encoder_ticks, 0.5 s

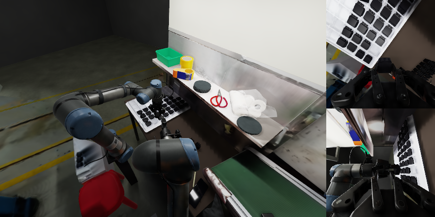R joints -29 -122 -129 70 95 89, 389 194 254, 39 92 -1, -1 0 -100, 40. L joints -71 -78 -120 -71 90 -19, 409 303 190, 1 0 -100, 62 -78 1, 43. Camera 74 -312 972, 37 59 -71, 85 -53 0
1723,666,583,2848,3132,3064,40,1245,1157,679,1244,3072,1826,43

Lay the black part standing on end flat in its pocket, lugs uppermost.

1723,666,584,2848,3132,3064,40,1337,1066,562,1448,3074,2316,3
